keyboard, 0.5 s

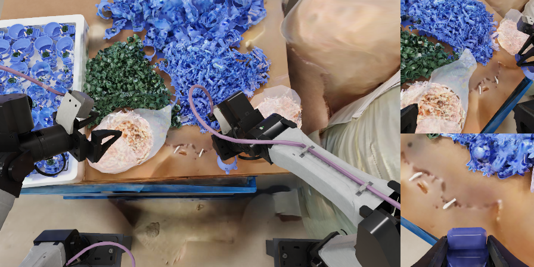R 57 716 209, -33 93 18, 85 21 48, 33. L -214 581 212, 63 59 50, 74 -25 -63, 80. Camera 807, 0 95 31, 100 0 0

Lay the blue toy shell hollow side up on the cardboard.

R> a2 r33 s3 i11 q10 j13 x11 L> d43 f19 s2 i6 e10 l7 x1
